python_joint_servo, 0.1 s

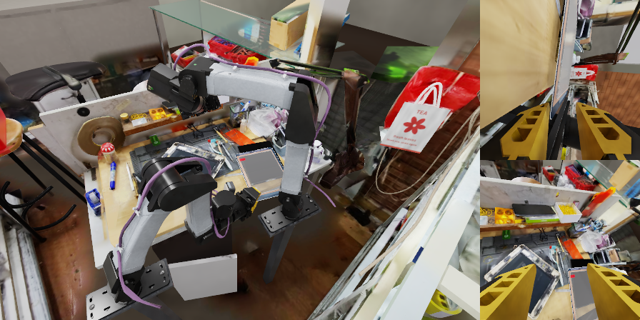R joints 46 94 95 -68 51 41, 336 -95 287, 73 -36 -58, -24 -93 28, 67. L joints -79 128 34 80 -6 -92, 102 -183 22, 28 -93 -25, 8 -24 97, 33. Camera -266 75 682, 61 -32 -73, -45 -89 1
right.servo_j([0.802, 1.646, 1.666, -1.193, 0.885, 0.724])
right.gripper.move(0.067)
left.servo_j([-1.387, 2.234, 0.586, 1.388, -0.102, -1.605])
left.gripper.move(0.033)

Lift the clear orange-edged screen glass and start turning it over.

right.servo_j([0.801, 1.671, 1.665, -1.206, 0.925, 0.730])
left.servo_j([-1.388, 2.226, 0.583, 1.381, -0.104, -1.599])
left.gripper.move(0.000)
